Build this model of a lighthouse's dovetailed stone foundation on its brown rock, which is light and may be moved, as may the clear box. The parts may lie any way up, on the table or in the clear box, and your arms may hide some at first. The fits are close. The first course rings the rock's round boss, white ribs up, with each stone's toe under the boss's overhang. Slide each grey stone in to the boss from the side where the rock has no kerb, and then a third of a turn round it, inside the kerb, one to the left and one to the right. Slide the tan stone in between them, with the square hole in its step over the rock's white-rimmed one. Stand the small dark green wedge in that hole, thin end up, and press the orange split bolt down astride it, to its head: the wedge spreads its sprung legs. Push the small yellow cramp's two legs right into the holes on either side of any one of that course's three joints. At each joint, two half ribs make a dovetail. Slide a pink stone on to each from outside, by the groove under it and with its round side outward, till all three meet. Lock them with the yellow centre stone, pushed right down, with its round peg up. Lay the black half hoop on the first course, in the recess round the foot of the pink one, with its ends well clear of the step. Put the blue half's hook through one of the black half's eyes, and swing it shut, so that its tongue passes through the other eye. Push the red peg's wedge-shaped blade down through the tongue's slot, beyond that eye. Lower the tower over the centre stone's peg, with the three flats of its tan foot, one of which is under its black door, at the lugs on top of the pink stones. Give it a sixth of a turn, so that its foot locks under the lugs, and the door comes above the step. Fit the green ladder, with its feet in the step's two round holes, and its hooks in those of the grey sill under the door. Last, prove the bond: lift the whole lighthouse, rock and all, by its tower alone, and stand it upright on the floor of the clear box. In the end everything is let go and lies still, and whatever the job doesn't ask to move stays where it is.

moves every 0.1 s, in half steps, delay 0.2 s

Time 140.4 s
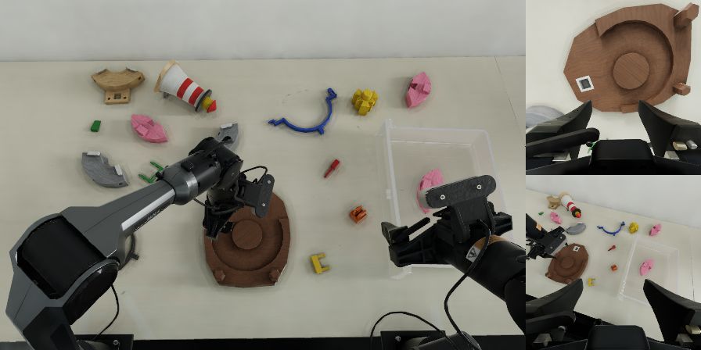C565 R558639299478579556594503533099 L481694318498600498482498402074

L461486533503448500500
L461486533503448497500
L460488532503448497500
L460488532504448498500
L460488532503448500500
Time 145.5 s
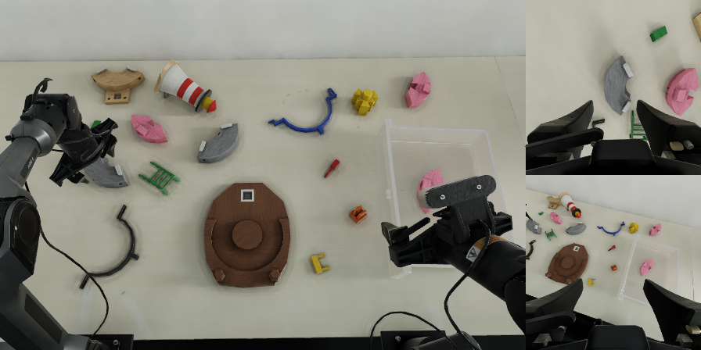C565 R558639299478579556594503533099 L411692346495600507555497583070

hold
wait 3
L493516505
L487530510
L488528511
L489528509
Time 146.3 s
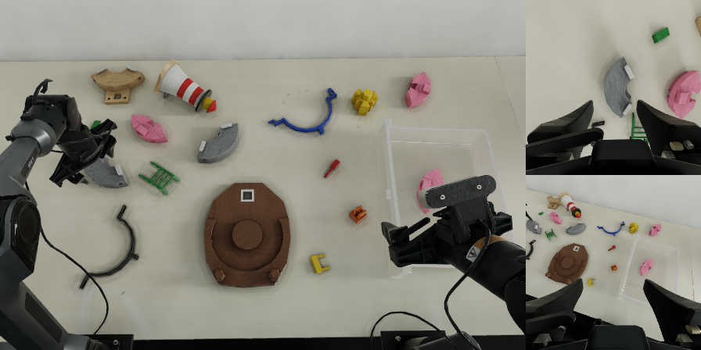C565 R558639299478579556594503533099 L409695347495600507554497584070

L492526509
L494522508
L496520505
L499518502
L499518502
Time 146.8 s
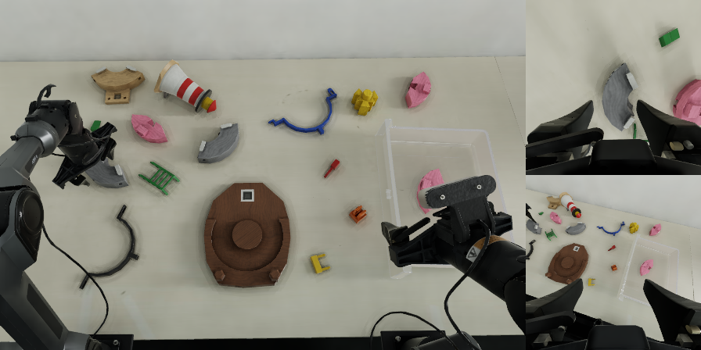C565 R558639299478579556594503533099 L408700348494600507553497585070

L499514502
L499514502
L500516500
L500514500
L500510500
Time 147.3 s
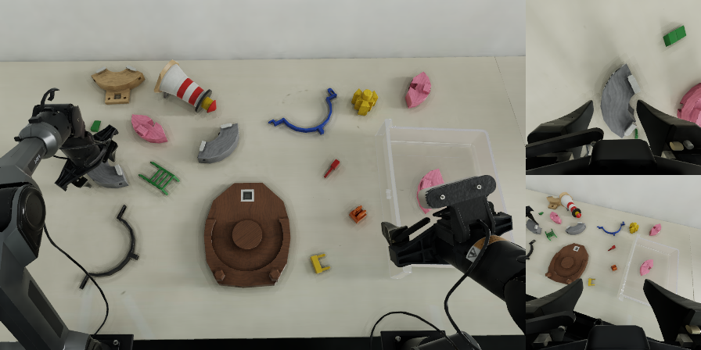C565 R558639299478579556594503533099 L407703349494600507554497584070

L500504500
hold
hold
L498502499502502501465
L500502500502502501465
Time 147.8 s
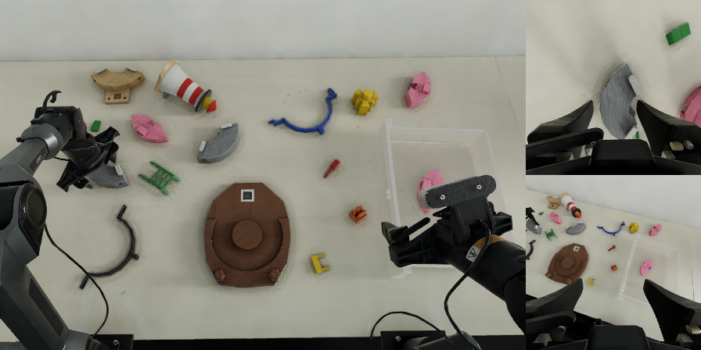C565 R558639299478579556594503533099 L407704349494600507554497584070

L500500500502502501480
L500498500500500500490
L500498500500500500490
L500498500500500500490
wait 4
L502478501
L504460501500502500490
L520446507502516501490
L535434514502528501490
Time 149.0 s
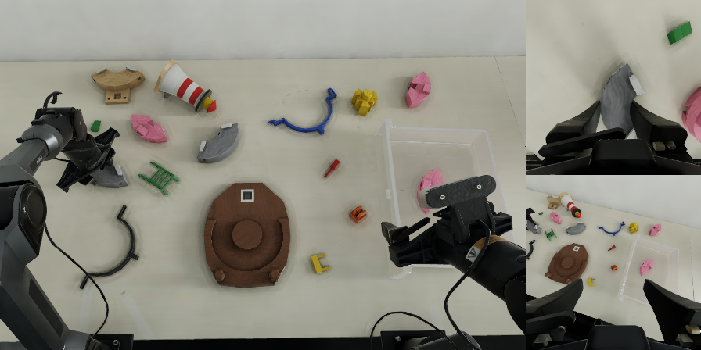C565 R558639299478579556594503533099 L407704348494600506554498584046

L551440517503538500490
L561448515501544498490
L565458513501548498490
L566462512501548498490
L569466512501548498490
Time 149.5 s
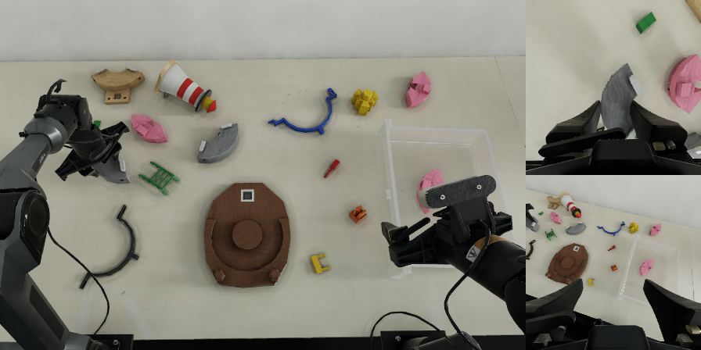C565 R558639299478579556594503533099 L415696350495600506574500567046

L570466510503548497490
L570468507501548496490
L571470506501548496490
L570470504503548497490
L571472503503548497490
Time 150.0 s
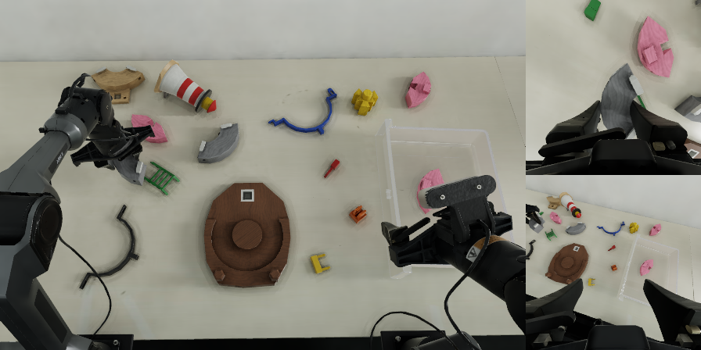C565 R558639299478579556594503533099 L429693350498600506594500534046

L571472500503548497490
L571474500503548497490
L571474497503548497490
L571474497503546497490
L570476494501546496490
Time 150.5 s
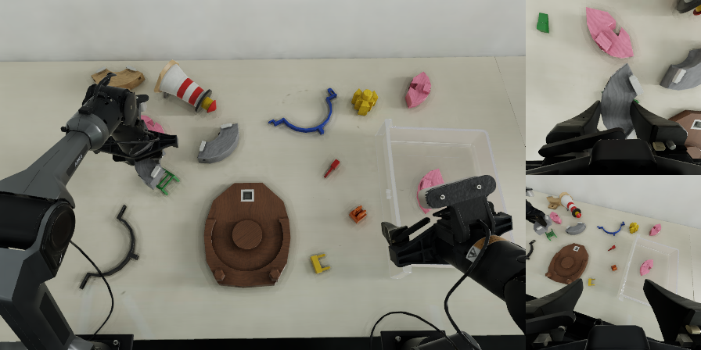C565 R558639299478579556594503533099 L441691349500600506600500504046

L572476493502548494490
L572480490502548494490
L570482489501548496490
L571480487503548497490
L570480486503548497490
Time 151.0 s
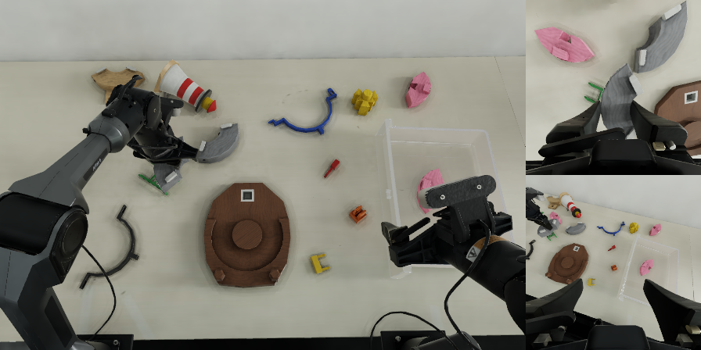C565 R558639299478579556594503533099 L453690346502600504595499470046

L570484483501548496490
L570484483502548494490
L569486480502548494490
L569486480502548494490
L569488478501548496490
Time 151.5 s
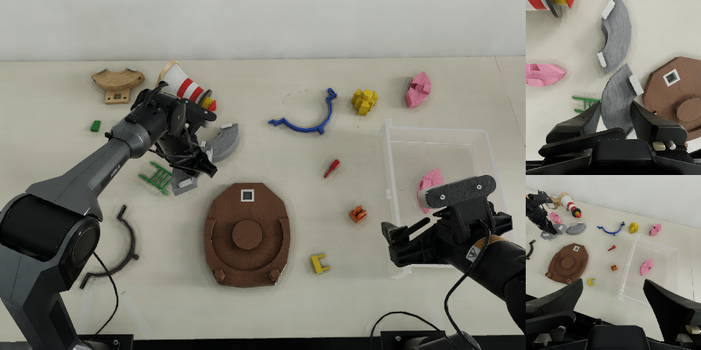C565 R558639299478579556594503533099 L465690342504600503579499439046

L569490478501548496490
L569492475501548496490
L567496473501548496490
L567500471501548496490
L566504469498548496490
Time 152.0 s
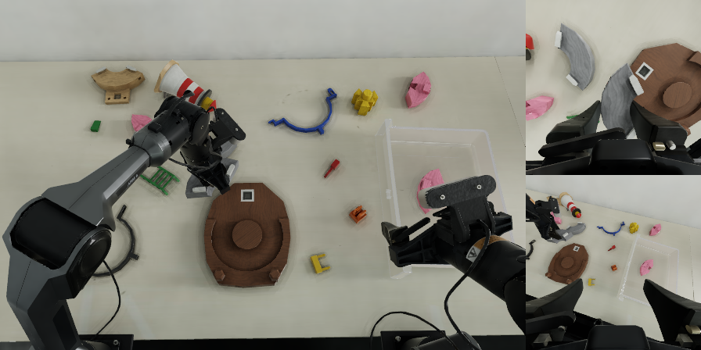C565 R558639299478579556594503533099 L476689336506600502553499415046

L566508469500548494490
L564510468500546494490
L549506479501532496490
L542508481501526496490
L538510483498522496490
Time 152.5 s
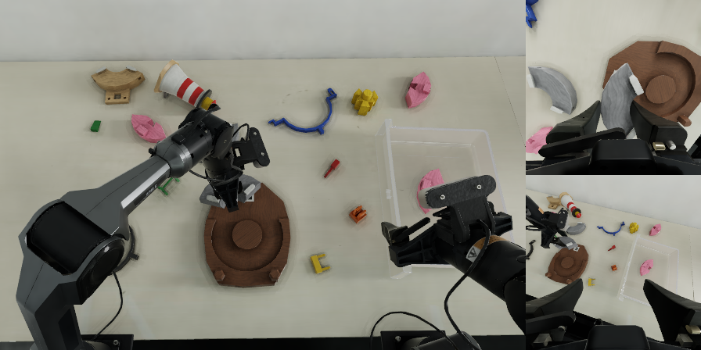C565 R558639299478579556594503533099 L486691329506600500523498403046

L537512481498522496490
L533510483498518496490
L527510486500512494490
L523512488498510496490
L520516488498508496490
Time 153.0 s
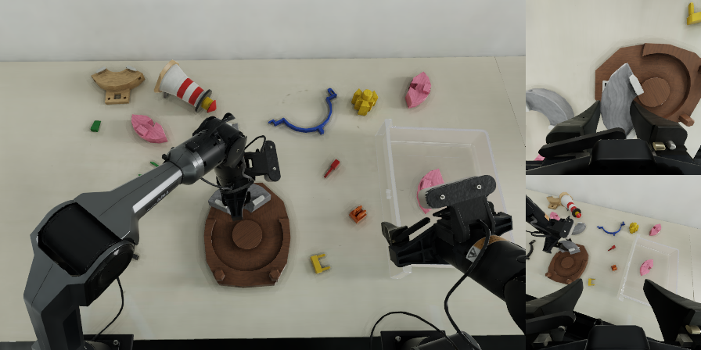C565 R558639299478579556594503533099 L490693327507600499509498400046

L519516487497508497490
L519516487497506497490
L518514489497506497490
L516510490
L515506492
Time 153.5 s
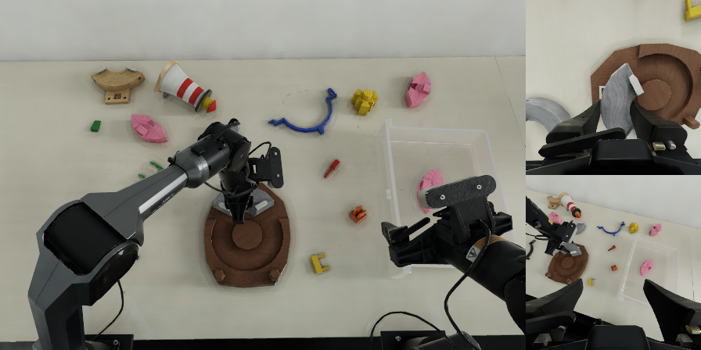C565 R558639299478579556594503533099 L491696326506600499503498400046

L512502492
L512502492
L510502495
L505502497
hold
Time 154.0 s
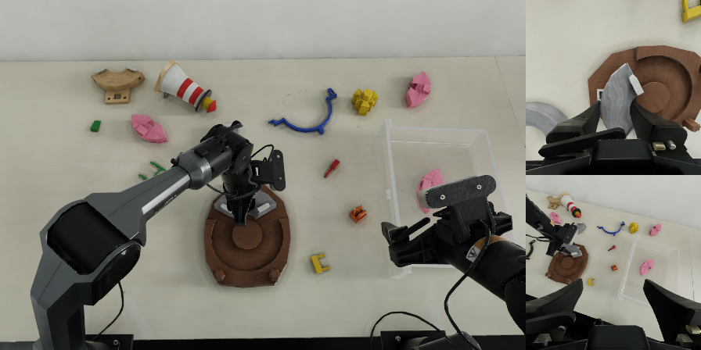C565 R558639299478579556594503533099 L492697325508600498503497400046

hold
hold
L501506498
L501512498
L501516496
L498516496
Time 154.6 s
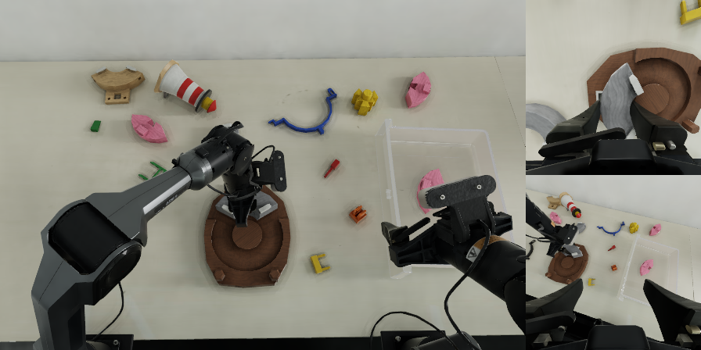C565 R558639299478579556594503533099 L493698325508600498503497400045

L500516494499502502490
L500516494
L500512497
L498508499
hold
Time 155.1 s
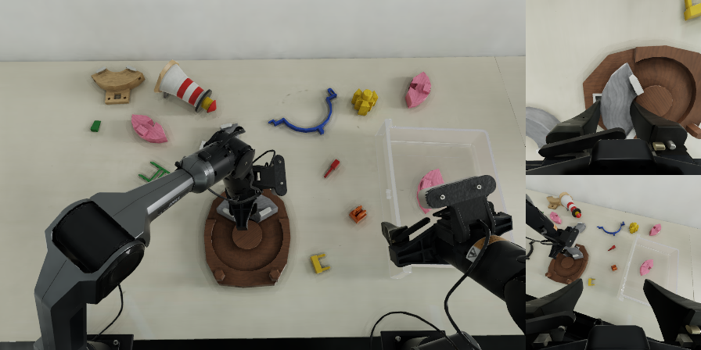C565 R558639299478579556594503533099 L493701324508600497502497400045

L498502499500500500514
L498502499500500500512
L498502499499500502507
hold
hold
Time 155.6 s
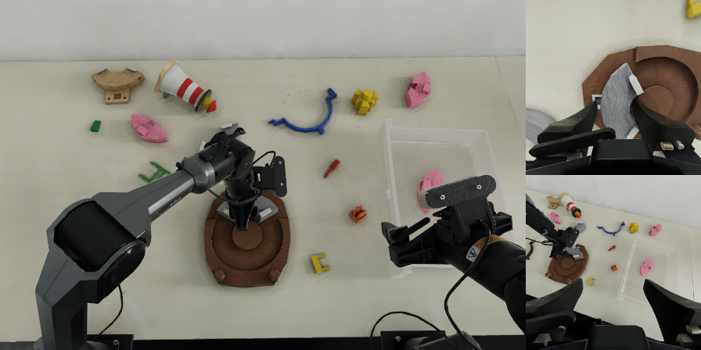C565 R558639299478579556594503533099 L493701324508600497502497400056

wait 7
L496482502
L493466502
L490450502
L489436504
L483430504505500497512
L476432503505500494512
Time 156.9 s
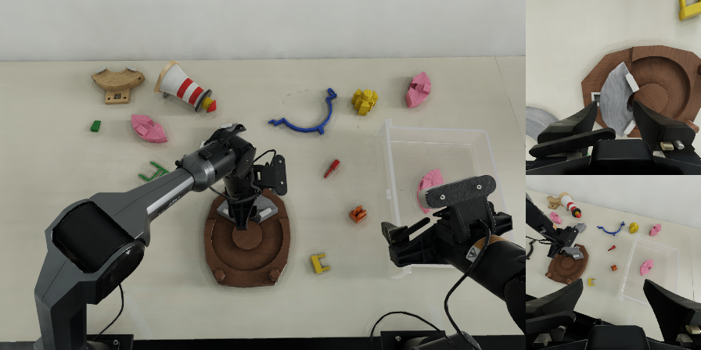C565 R558639299478579556594503533099 L493696323507600495501495400056

L478452505504498495506
L485472503
L492488501
L496492499
L494492500
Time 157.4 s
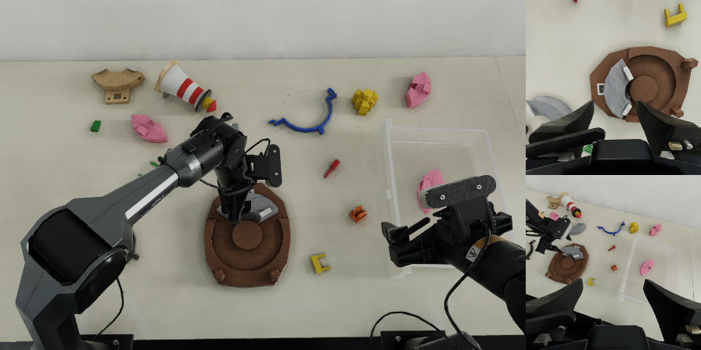C565 R558639299478579556594503533099 L490689324508600497501497400068

L494492500
L496492499
L497496497
hold
hold
hold
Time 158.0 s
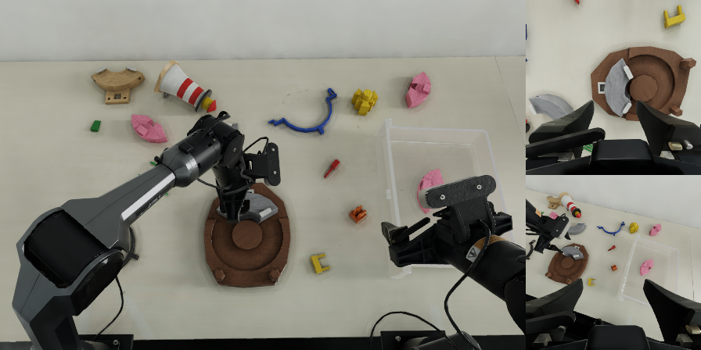C565 R558639299478579556594503533099 L490688323509600498502498400068

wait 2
L510518501
L517532501
L516532500
L517540501
L517542499
L517540499
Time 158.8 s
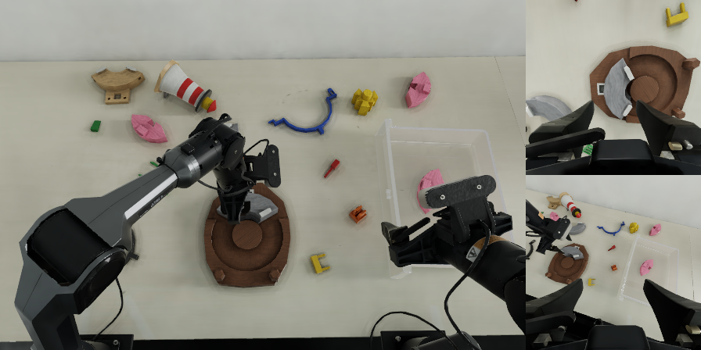C565 R558639299478579556594503533099 L491691324509600498502498400068

L514536499
L511532499
L508532499
L508528499
L508528499
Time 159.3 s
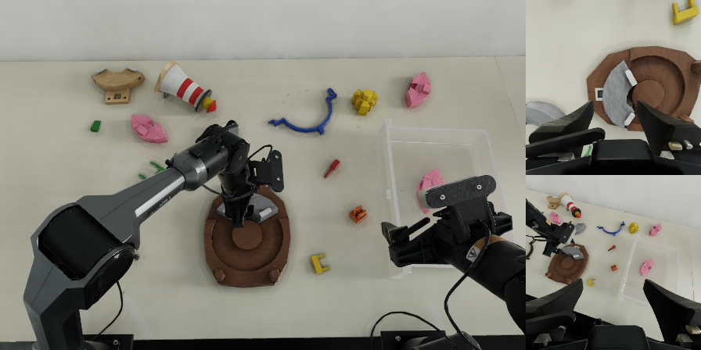C565 R558639299478579556594503533099 L492695324509600498501498400068

L508528499
L507528498
L507524498
L507520498
L507516498
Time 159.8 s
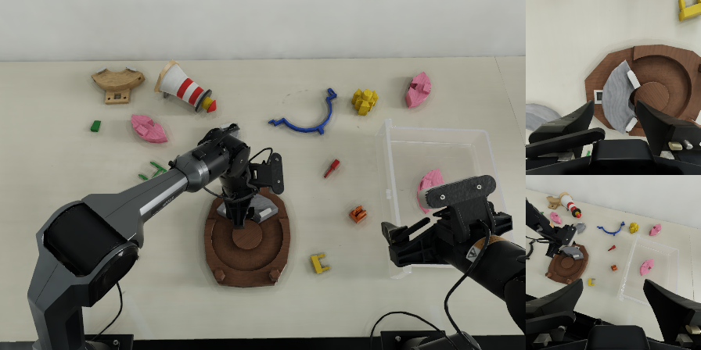C565 R558639299478579556594503533099 L492698324509600498501498400068

L507514498
L507514498499500502466
L507514498499500502466
L507512498499500502480
L506508500500500500490
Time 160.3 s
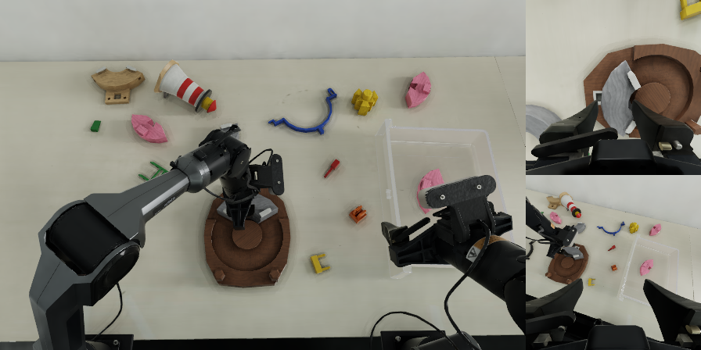C565 R558639299478579556594503533099 L492699324509600497501497400045

L506508500500500500490
L506506500500500500490
L506506500
L503506500
L503506500
L503506500
L503506500
L503506500
L501506498
L501506498
L501506498
L501506498
L501506498
L501506498
L503506500
L501504493
L499502489
L497502485502502501490
L497502479
L495500475
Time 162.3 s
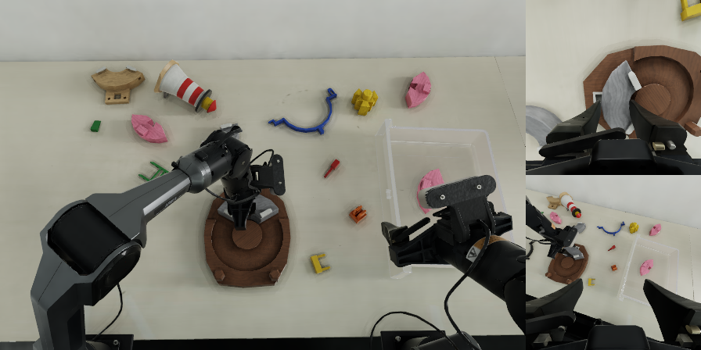C565 R558639299478579556594503533099 L493699324509600498502498400045

L494500474
L492502475496502505490
L491502477493502505490
L488502480493502505490
L487502481495502506490
